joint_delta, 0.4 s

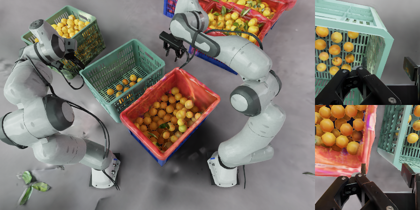R joints 3 18 30 -79 2 93 72, 540 -46 419, -10 15 -98, 62 78 5, 60. L joints -22 -10 38 -119 -3 119 57, 534 527 359, 18 -11 -98, 61 79 3, 62. Camera -171 46 1163, 46 -1 -89, -1 -100 0

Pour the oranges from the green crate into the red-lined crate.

R527588495547507519556501 L490562511533462490568499
